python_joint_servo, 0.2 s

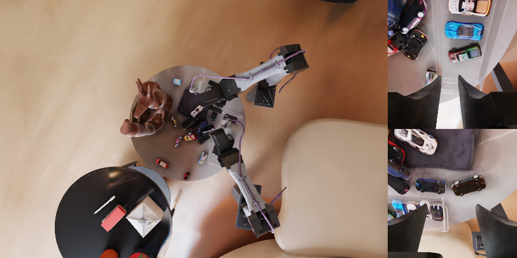R joints 30 84 58 -50 5 40, 231 -167 89, 25 4 -97, -17 -98 -8, 77. L joints -55 94 67 -47 6 42, 190 45 90, 6 -28 -96, -99 12 -10, 26. Camera 300 26 1290, 2 -4 -100, -99 -16 -1
right.servo_j([0.530, 1.473, 1.012, -0.873, 0.092, 0.699])
right.gripper.move(0.077)
left.servo_j([-0.962, 1.643, 1.177, -0.827, 0.110, 0.725])
left.gripper.move(0.026)

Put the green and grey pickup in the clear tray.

left.servo_j([-0.969, 1.677, 1.150, -0.792, 0.157, 0.750])
left.gripper.move(0.000)
